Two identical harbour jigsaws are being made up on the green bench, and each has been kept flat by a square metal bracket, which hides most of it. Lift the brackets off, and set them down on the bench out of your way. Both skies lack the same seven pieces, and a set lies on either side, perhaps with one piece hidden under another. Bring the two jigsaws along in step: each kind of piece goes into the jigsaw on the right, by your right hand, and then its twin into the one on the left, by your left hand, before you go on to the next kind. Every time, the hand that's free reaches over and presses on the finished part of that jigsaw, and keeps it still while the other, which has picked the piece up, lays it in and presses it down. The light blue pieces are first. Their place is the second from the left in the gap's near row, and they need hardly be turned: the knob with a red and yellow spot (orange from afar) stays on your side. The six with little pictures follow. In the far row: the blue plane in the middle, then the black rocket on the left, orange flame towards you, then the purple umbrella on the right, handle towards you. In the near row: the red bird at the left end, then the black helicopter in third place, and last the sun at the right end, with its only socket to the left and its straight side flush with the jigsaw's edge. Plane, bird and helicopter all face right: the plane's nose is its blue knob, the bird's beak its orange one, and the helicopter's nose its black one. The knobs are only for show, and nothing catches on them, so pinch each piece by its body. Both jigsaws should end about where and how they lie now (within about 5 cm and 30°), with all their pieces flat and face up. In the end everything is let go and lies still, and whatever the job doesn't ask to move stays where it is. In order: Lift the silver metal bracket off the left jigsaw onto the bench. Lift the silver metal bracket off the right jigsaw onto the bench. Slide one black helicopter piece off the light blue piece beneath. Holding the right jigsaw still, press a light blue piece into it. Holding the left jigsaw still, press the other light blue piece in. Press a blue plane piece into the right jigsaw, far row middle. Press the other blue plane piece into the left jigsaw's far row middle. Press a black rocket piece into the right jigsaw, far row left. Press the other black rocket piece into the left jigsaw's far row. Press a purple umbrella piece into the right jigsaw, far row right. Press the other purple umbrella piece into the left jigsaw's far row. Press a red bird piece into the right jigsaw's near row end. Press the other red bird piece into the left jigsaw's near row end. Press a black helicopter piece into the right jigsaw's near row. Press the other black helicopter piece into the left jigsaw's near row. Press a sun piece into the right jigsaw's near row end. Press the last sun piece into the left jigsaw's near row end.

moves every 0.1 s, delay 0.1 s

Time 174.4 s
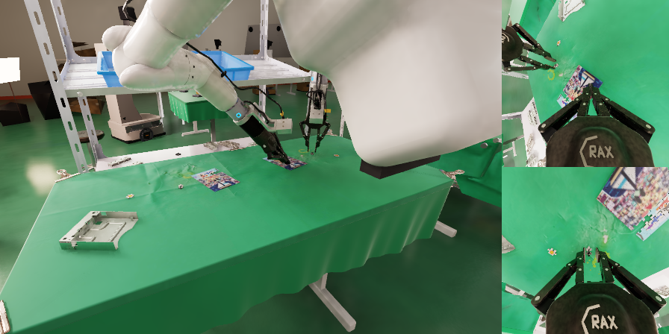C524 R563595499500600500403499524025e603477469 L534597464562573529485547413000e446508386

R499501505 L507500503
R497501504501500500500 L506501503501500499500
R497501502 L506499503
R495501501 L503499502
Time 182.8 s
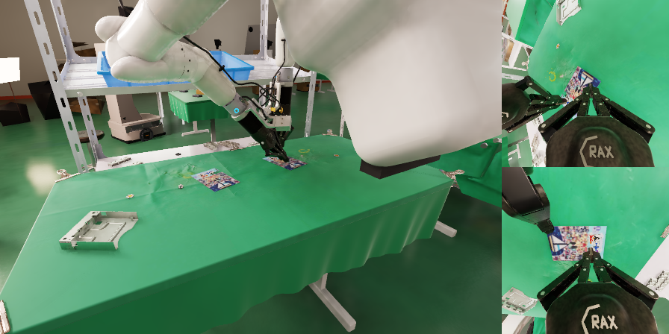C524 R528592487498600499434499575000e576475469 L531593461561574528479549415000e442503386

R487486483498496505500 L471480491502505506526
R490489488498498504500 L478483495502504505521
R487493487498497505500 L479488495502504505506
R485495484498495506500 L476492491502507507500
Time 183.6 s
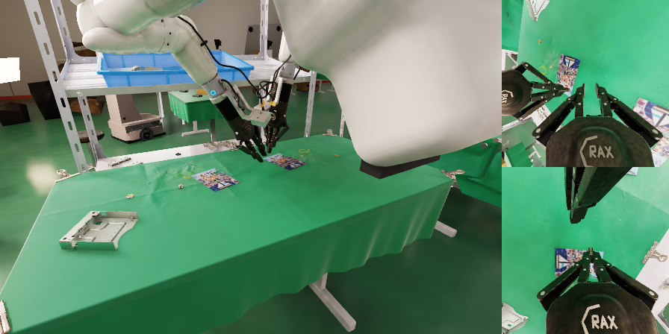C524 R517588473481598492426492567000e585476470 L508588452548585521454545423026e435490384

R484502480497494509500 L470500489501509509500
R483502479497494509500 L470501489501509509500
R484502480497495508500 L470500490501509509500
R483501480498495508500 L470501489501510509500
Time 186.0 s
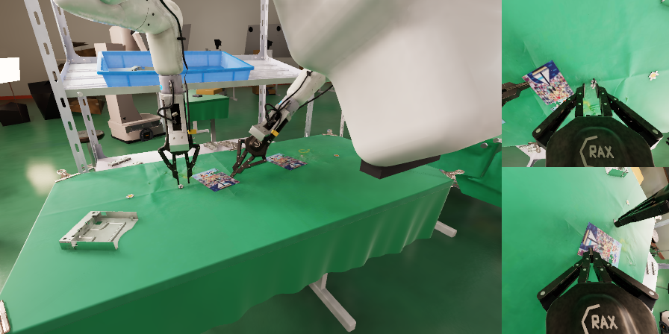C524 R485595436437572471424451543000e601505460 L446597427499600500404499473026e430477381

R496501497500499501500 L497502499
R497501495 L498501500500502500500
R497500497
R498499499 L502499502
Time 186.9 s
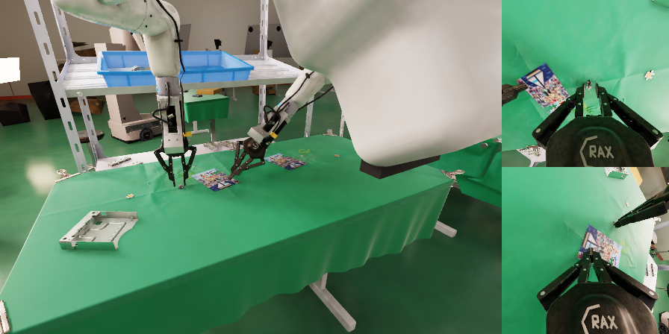C524 R483596435437572470424451542000e600506459 L444598426498600499403498476026e430478380

hold
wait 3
L500503501
L500505501
L500506499
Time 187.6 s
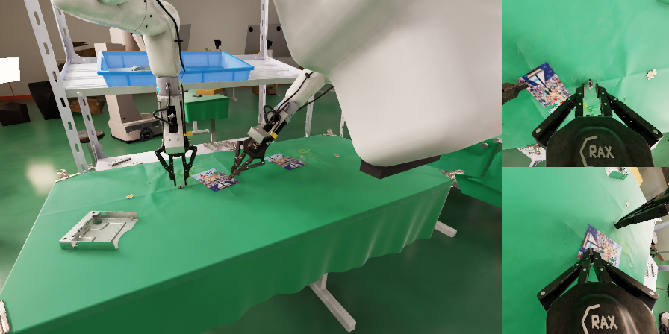C524 R483596435437572470424451542000e600506459 L445598427499600500403499476026e430478380

L500505499
L499504499500500501491
L499503499500500501491
L499502498500500500487
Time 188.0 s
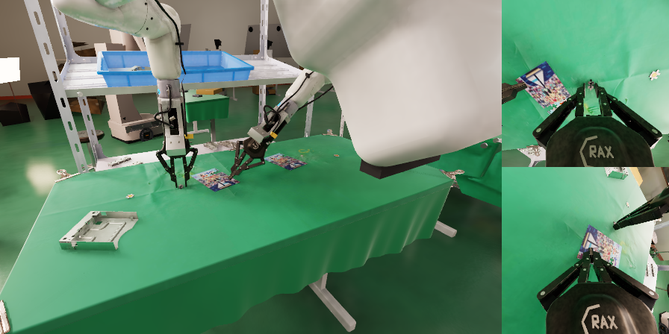C524 R483596435437572470424451542000e600506459 L445600427499600500403499475021e430479380

L498501499499500500491
L498501498499500501494
L498501498
L498501498
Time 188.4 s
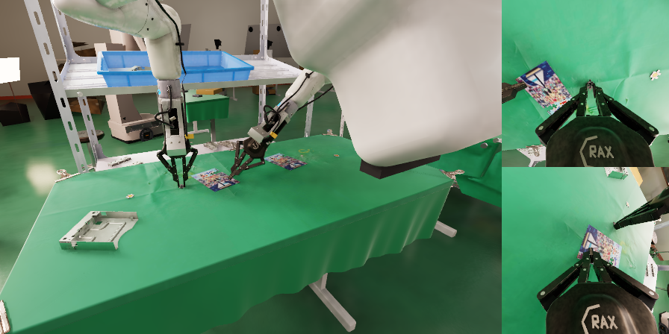C524 R483596435437572470424451542000e600506459 L445600427499600500403499475012e430479380

L498501498
L498500498
L499500498
L499501499
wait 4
R500501500 L502493501500497500500
R500503500 L504487504500493500500
R500504500 L509485511501488499500
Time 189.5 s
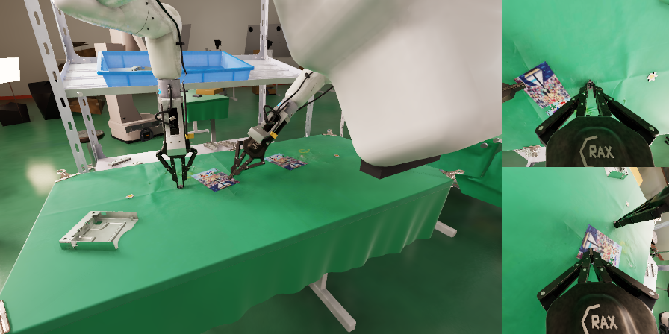C524 R483596435437572470424451542000e600506459 L445599426498600499404498472012e431478381

R500504499 L513487516501484499500
R500502500 L513492514501482500500
R500502500 L513495513501482500500
L510497511501483499500
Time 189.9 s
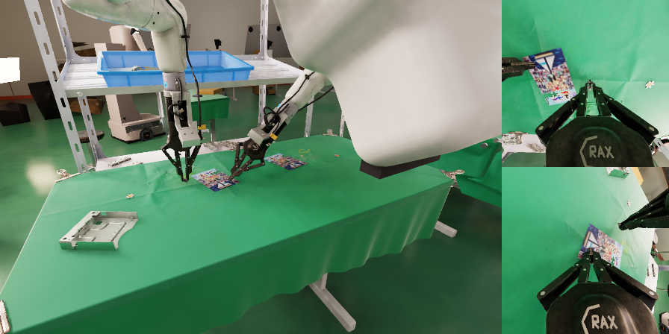C524 R483597435437572470424451542000e599507459 L448595430498600499414498449012e432476384

R500502499 L509498511501482499500
L510499510501481499500e506494509
L511499510500482500500e506494510
L509498511501482500500
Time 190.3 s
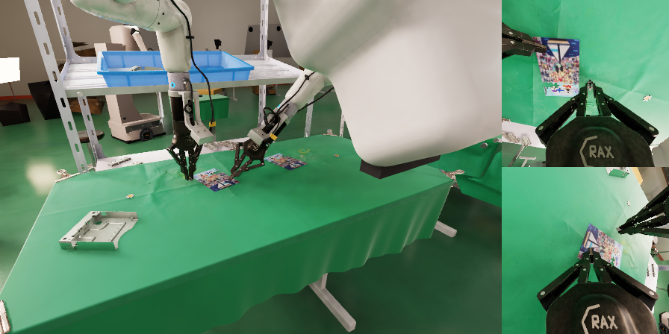C524 R483597435437571470424450542000e599507459 L450596432499600498431498427012e434476387

L510498511501482499500
L509499510501482499500
L511500510501481499500
L511500510501481499500
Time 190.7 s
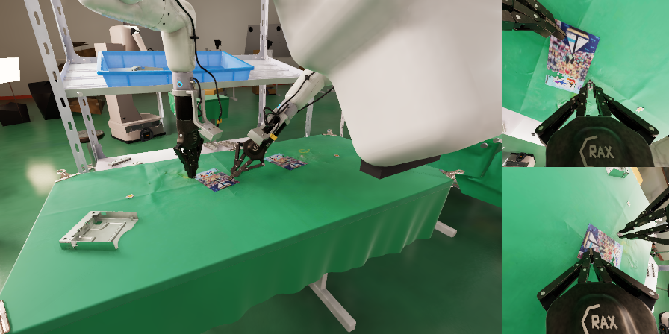C524 R483597435437571470424450542000e599507459 L452596434499600498454498411012e436475390

L510499511501482500500
L510499511501482500500
L511500510501482499500
L510500509500482499500
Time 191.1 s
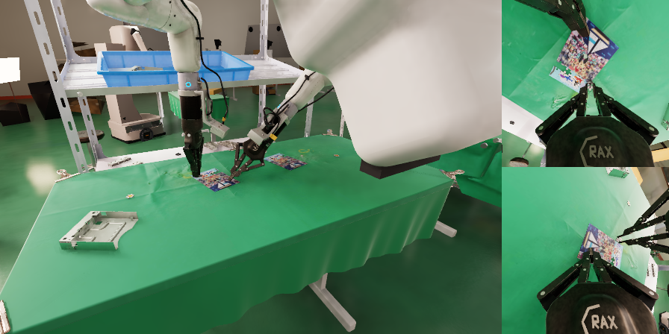C524 R483597435437571470424450542000e599507459 L455596437499600498481498402012e438476393

L510500510500482499500
L512499510501482499500
L512499509501481499500
L511499510501482499500
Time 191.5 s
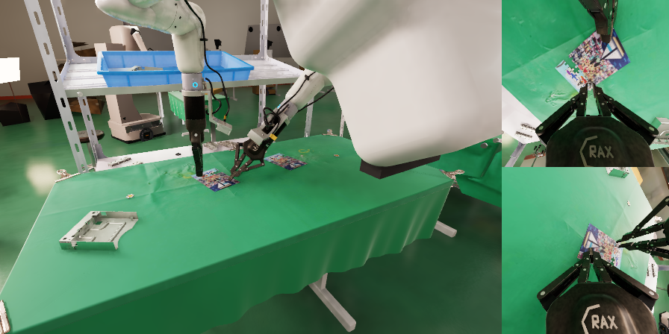C524 R483597435437571470424450542000e599507459 L458597439500600498510498400012e441477396

L510500510501482499500
L511500510501482500500
L511500511501481500500
L513500512500482499500
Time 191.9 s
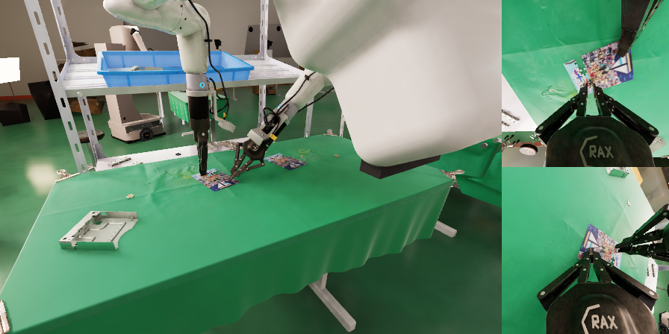C524 R483597435437571470424450542000e599507459 L461597442500600499537499407012e443477398

L512501512500483499500
L512500508501490499500
L511500507501493499500
L509500508501493499500
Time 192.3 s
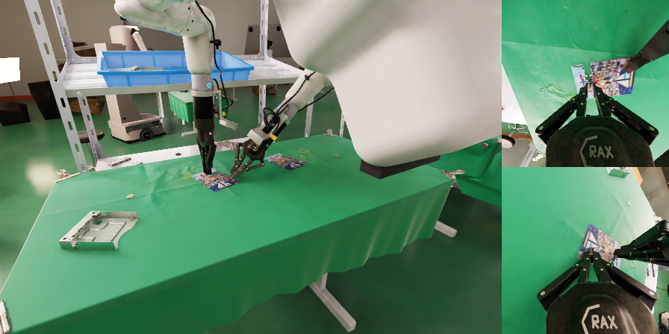C524 R483597435437571470424450542000e599507459 L464598444500600499555499417012e446478401

L509500509500493499500
L510500509500493499500
L510499506501495499500
L510500504
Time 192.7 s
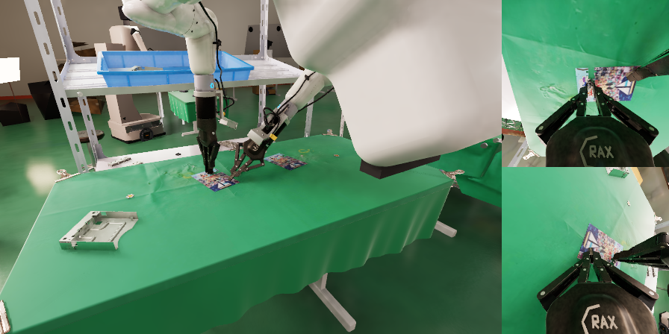C524 R483597435437571470424450542000e599507459 L465598447500600499564499423012e449478403

L507501505
L505501505
L505500505
L504499504
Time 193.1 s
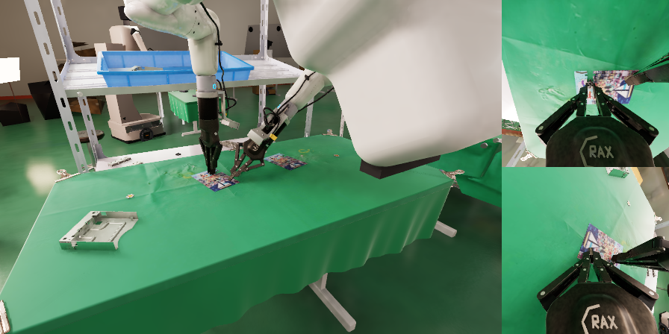C524 R483597435437571470424450542000e599507459 L467599447501600499564499423012e449479403

L504499503
L504499503
L504499503
L503499502
hold
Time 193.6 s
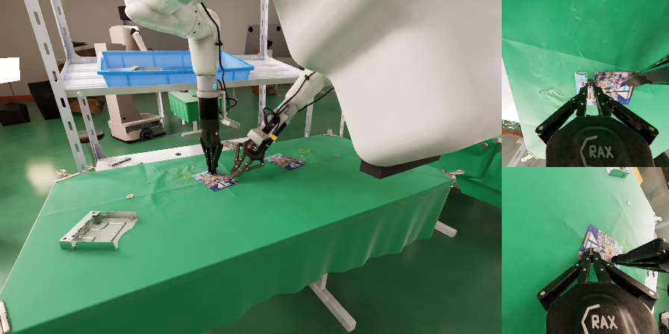C524 R483597435437571470424450542000e599507459 L467599448501600499564499423012e449479404

hold
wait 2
L500500500500500500506
L500500500500500500506
L500500500500500500505
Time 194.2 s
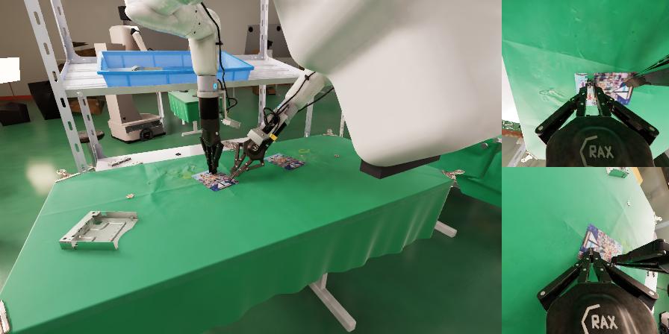C524 R483597435437571470424450542000e599507459 L468599448501600499564499423015e449479404

L500501500
L500501501500500500483
L500501501500500500482
L501500501500500500490
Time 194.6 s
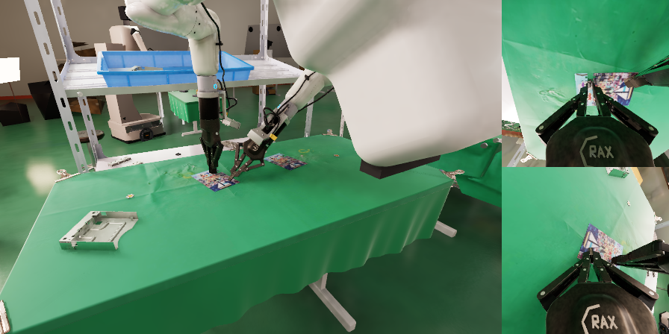C524 R483597435437571470424450542000e599507459 L468599448501600499564499423005e449479404

L502500501
L501502501
L501503501
L500503500
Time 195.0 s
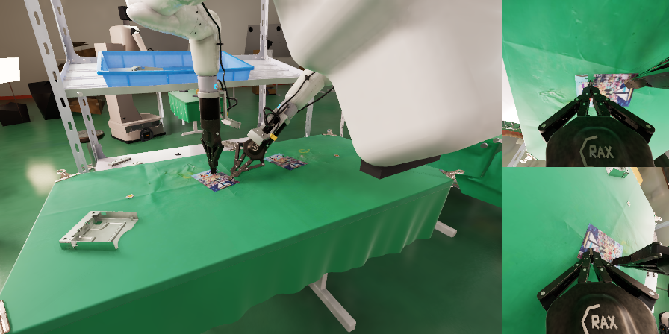C524 R483597435437571470424450542000e599507459 L468599449501600499564499423000e450479404

R500501500 L500502500
hold
hold
hold
R501500500 L500500500
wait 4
R501493500 L500493500
R501485500 L500485500
R510478508501498500500 L507483501500502499500
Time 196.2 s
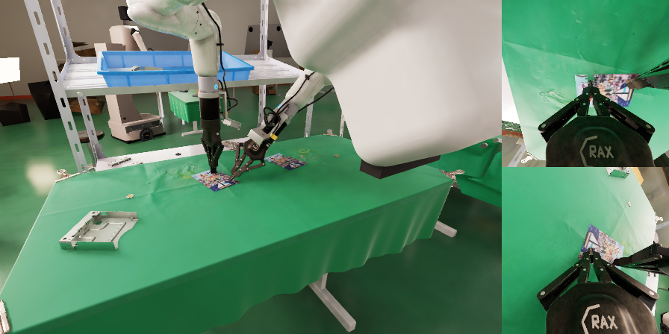C524 R484597434437572470424451543000e600506459 L468598449501600499564499423000e450479404

R517474517502496500500 L512485503501504497500
R518477518501497499500 L514489502501505497500
R518476517502497499500 L512490502502504497500
R521475518502496499500 L513490502502504497500
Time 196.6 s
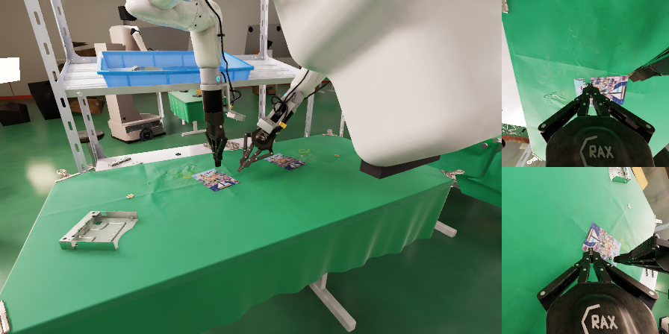C524 R492590438441574467420453537000e604500462 L473593450505600501560498420000e449476404

R521474519503496499500 L513490504502504497500
R521479520504497499530 L516491505502506496500
R523483519505495499530 L519493504503507495500
R525491519506495498523 L520496504504508494500
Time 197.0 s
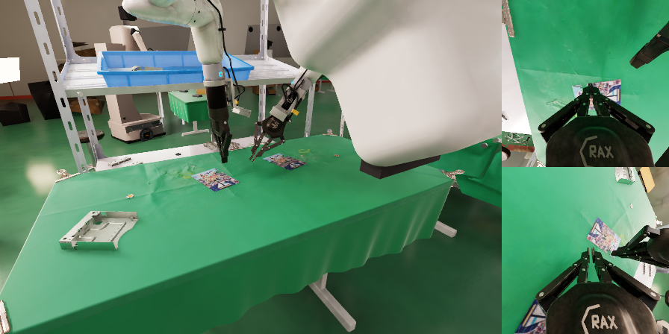C524 R502583444446577467416454530014e608492464 L479590451510599503553497415000e448475403

R525496521507495498506 L520498504504509494500
R526500520508494498500 L520501503504508494500
R526501521508494497500 L521502503504508494500
R526500521508494497500 L520503502504508495500
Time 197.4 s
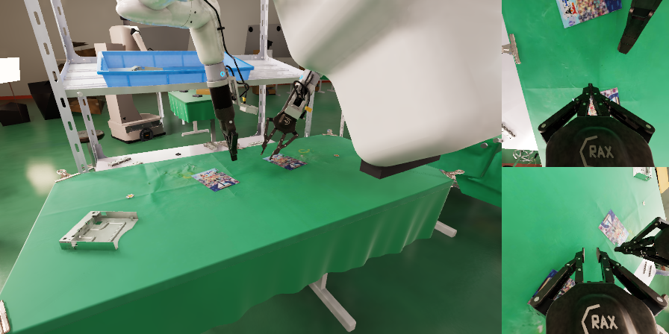C524 R514583451452583470412456518028e612488464 L487589453518598508541499409000e446477401

R526500520508494498500 L520503503505508495500
R527501520508493498500 L520502504505509494500
R527501520508493497500 L518503503505508494500
R525501521508494497500 L519503503505507495500
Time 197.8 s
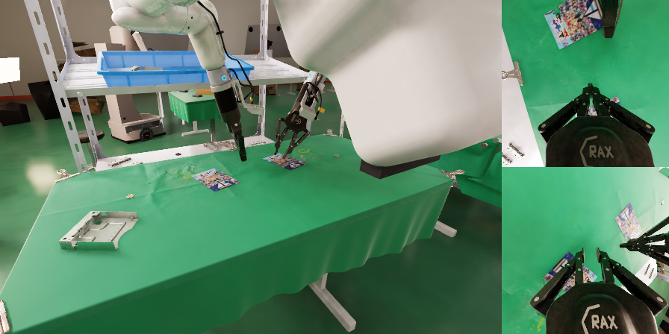C524 R526585458459588474409459504028e615484464 L495591455527596512529503404000e444481398

R525501521508493497500 L520503502506508495500
R526501519507493497500 L520502504506508495500
R526501520507494497500 L518503503506508495500
R527501521507494496500 L519503503506508495500
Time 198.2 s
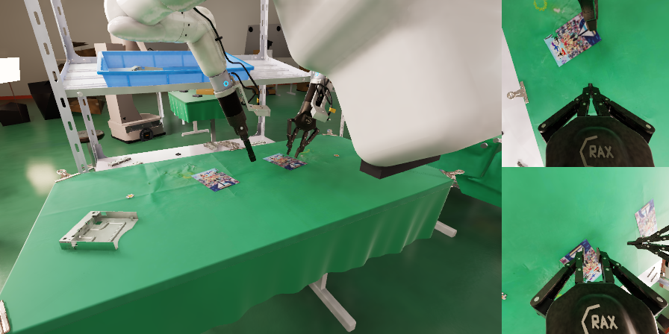C524 R538587465467592480407465490028e618482464 L504592457535592516518510402000e442486395

R526501520507493496500 L520503502506508495500
R525501520507492497500e507499498 L521503503506507495500
R526502521507493497500e508499497 L521503503506507495500
R526502520507493496500 L520503502507508495500
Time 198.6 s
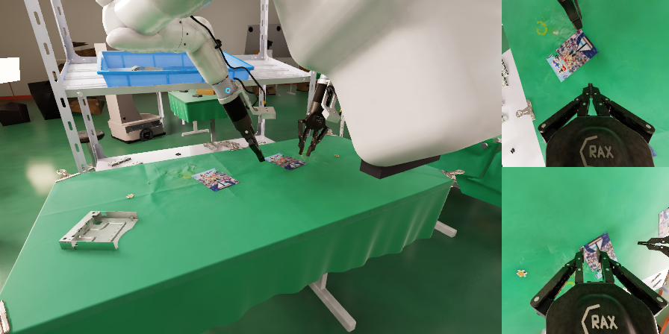C524 R550589472475596485407472477028e620480463 L512593459543588520507519402000e441491392

R526502520507493496500 L520502503507507495500
R524501520507492496500 L520503502506506496500
R526501520506493496500 L521502503507507496500
R525501520506493496500 L521502503508508496500
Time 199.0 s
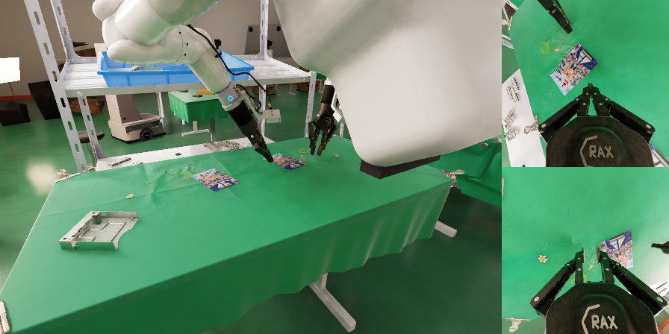C524 R562591479484598491408482465028e623479463 L520594461551583524497529404000e442497390

R526502521506493496500 L521503502507507495500
R525502520505492496500 L520504502507506495500
R525501520504493495500 L520504503506505496500
R514499514503496497500 L513502501503503497500
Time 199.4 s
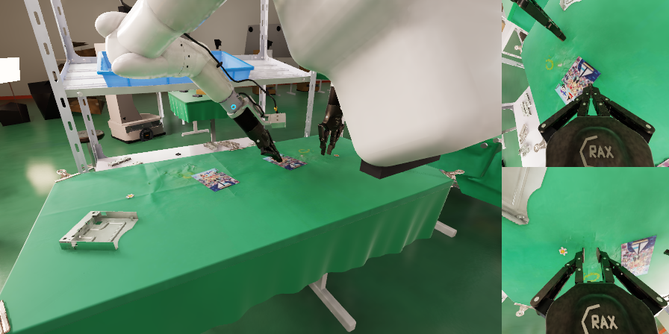C524 R574593485492600496412491453028e624478462 L528595463558577527489541409000e443503387

R509499512503496499500 L512501501503502498500
R510500512503495499500 L512502502504502498500
R513501513502497498500 L512504501503503498500
R507500509502498499500 L508503501502502499500
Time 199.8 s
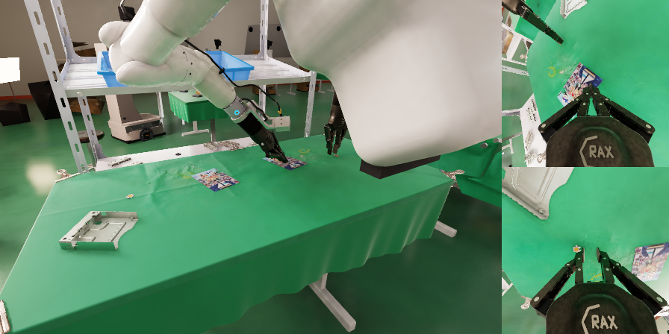C524 R581594490497600499415496448028e625477462 L532596464561574529486546412000e445507386

R504500507502498500500e500494501 L508501501
R503501507e500494501 L507501500501501499500
R502500508501499500500 L505502500
R500500508 L505502500
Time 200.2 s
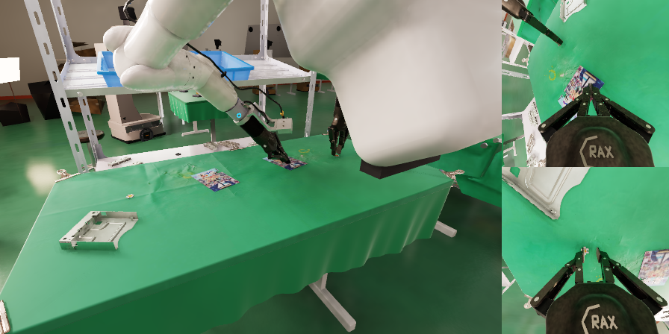C524 R586595491499600500416499445028e625476462 L535597464562572529485548413000e446508386

R499500507 L505500501501501499500
R500500506501499501500 L505501500
R501500506 L504502500
R499499505 L504501500
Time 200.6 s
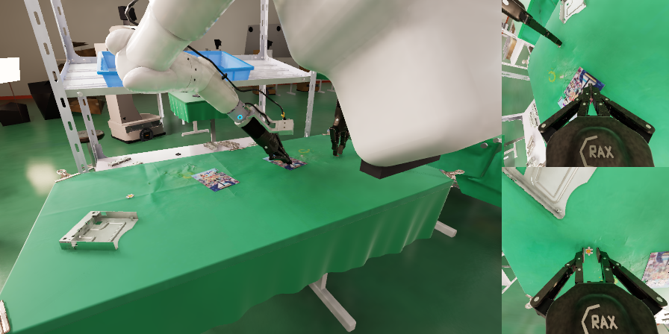C524 R588596493500600500417500444028e625476462 L536597465563572530485549414000e447510386

R496498504
R494498503
R494498503
R494498503
R494498503
R495498502
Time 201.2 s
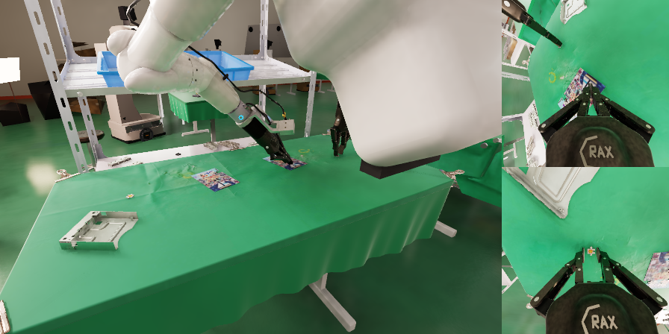C524 R588596494500600500417500444028e626476461 L537598465563571530485549414000e447510386

R497498502
R498499501
hold
hold
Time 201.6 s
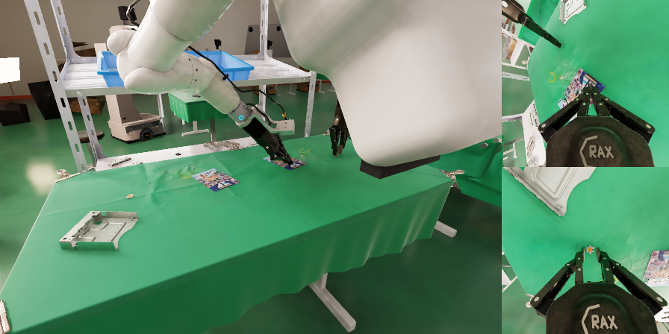C524 R587596494499600501417499444028e626476462 L537598465563572530485549414000e447510386

hold
R500502500
R500505500
R501506500
R502505500
R502503500500500499493
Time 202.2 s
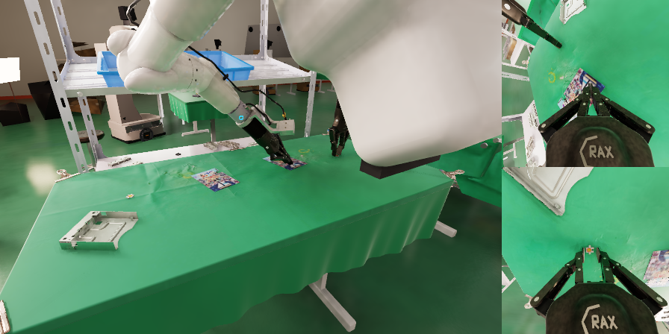C524 R587597494498600501417499444028e625477461 L537598465563572530485549414000e447510386

R501503500500500499493
R501502500500500499488
R502501500500500499491
R502501500500500499494
